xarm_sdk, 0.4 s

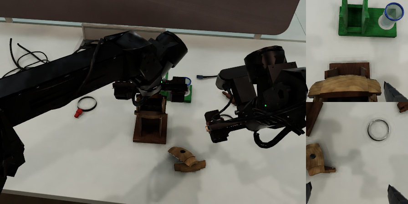R 342 -189 150, 44 17 -88, 36 -93 0, 87. L 446 3 121, 52 1 -85, 3 -100 1, 86. Camera -37 -53 611, 68 7 -73, 11 -99 0
right.set_servo_cartesian([341.8, -189.4, 150.4, 179.9, -27.9, 21.3])
right.set_gripper_position(846)
left.set_servo_cartesian([445.6, 2.7, 121.4, 179.3, -31.3, 1.9])
left.set_gripper_position(834)

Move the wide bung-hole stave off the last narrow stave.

right.set_servo_cartesian([341.7, -183.0, 144.0, 181.0, -27.8, 22.4])
right.set_gripper_position(551)
left.set_servo_cartesian([430.4, 18.3, 165.3, 179.7, -30.8, 0.5])
left.set_gripper_position(850)
